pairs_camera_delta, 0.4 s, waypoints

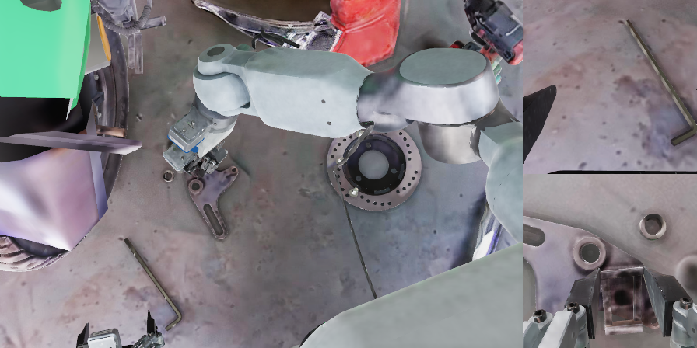R -128 -10 1213, -26 43 86, -74 -66 11, 35. L -236 237 1074, -14 -51 85, 98 -20 4, 100. Camera 1201, 0 -23 -97

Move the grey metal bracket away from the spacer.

R: position x=+2 y=-4 z=-32 rotation rx=-1.5 ry=+1.5 rz=-0.4 grip=-20 | L: position x=+0 y=+0 z=+0 grip=+1
